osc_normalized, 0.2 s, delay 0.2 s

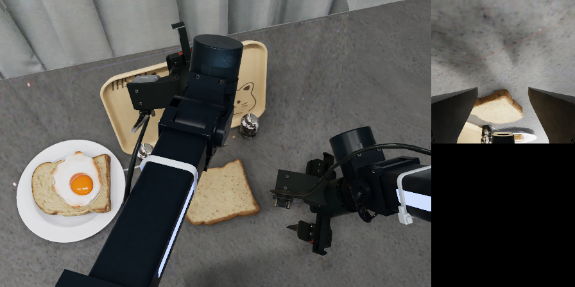R 356 -177 50, 20 43 -88, -87 49 3, 64. L 607 -50 215, 82 1 -57, -57 -1 -82, 6. Camera 186 25 839, 39 -12 -91, -29 -96 0

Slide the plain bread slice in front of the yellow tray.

[-0.029, -0.014, 0.003, 0.002, 0.003, -0.110, -0.66, 0.035, 0.000, -0.008, 0.000, -0.014, -0.006, 0.88]
